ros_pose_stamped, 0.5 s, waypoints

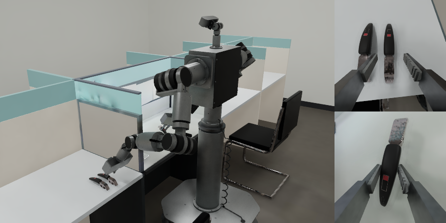R 418 -67 48, 55 7 -83, -30 -91 -28, 27. L 288 581 55, 57 -5 -82, -8 -100 0, 45. Camera -761 1504 906, 55 -76 -34, -81 -59 0
right_pose: {position: {x: 0.4176, y: -0.0670, z: 0.0484}, orientation: {x: -0.938, y: 0.185, z: -0.277, w: 0.093}}
right_gripper: {position: 0.0272}
left_pose: {position: {x: 0.2880, y: 0.5814, z: 0.0549}, orientation: {x: 0.953, y: -0.037, z: 0.301, w: 0.013}}
left_gripper: {position: 0.0451}

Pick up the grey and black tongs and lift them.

right_pose: {position: {x: 0.4129, y: -0.0629, z: 0.0641}, orientation: {x: -0.938, y: 0.183, z: -0.279, w: 0.091}}
right_gripper: {position: 0.0195}
left_pose: {position: {x: 0.2881, y: 0.5812, z: 0.0549}, orientation: {x: 0.953, y: -0.037, z: 0.301, w: 0.013}}
left_gripper: {position: 0.0457}
